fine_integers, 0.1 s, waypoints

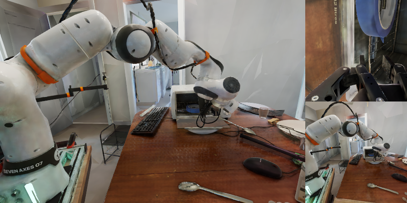R 801 287 93, 29 77 -57, 21 53 82, 34. Camera 253 -460 407, 23 93 -28, 96 -26 -7
80059,28661,9307,4864,25998,13614,3447

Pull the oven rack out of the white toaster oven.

80922,30154,7868,4909,26060,13544,3492
